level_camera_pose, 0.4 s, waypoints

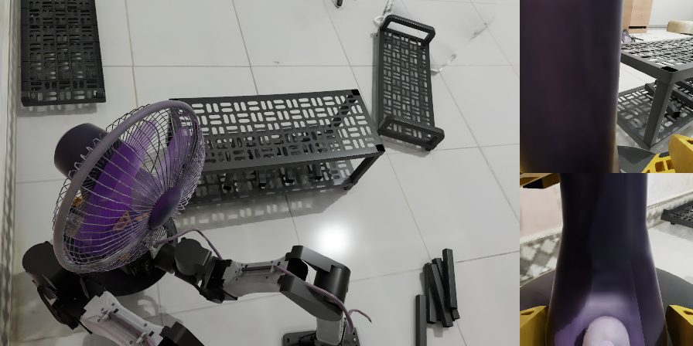R -85 948 362, -88 15 45, 45 0 89, 75. L -129 855 382, 35 5 94, 94 -7 -34, 82. Camera 1093, 20 84 50, 97 -23 0
R479737340412515545545500589075 L468714345535505594594493466082

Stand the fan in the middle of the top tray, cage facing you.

R479722340412507546547501588034 L470700345538501593593504462041
